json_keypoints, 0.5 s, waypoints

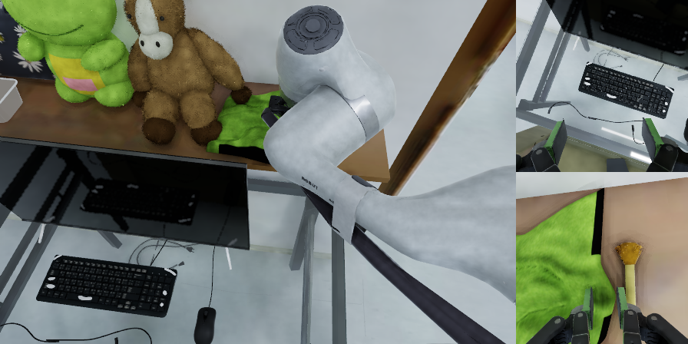R 532 -221 45, 42 -20 -89, -43 -91 0, 31. L 353 442 -5, 47 -1 -88, 0 -100 1, 88. Camera 69 -15 557, 56 -13 -82, -22 -97 0
{"right": {"points": [482.5, -197.1, 151.5, 543.2, -198.0, 45.0, 521.7, -243.8, 45.1]}, "left": {"points": [295.8, 443.3, 100.8, 352.9, 388.6, -4.3, 352.7, 496.2, -5.3]}}

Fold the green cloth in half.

{"right": {"points": [479.0, -198.9, 149.3, 541.1, -200.1, 43.5, 519.4, -246.2, 43.5]}}
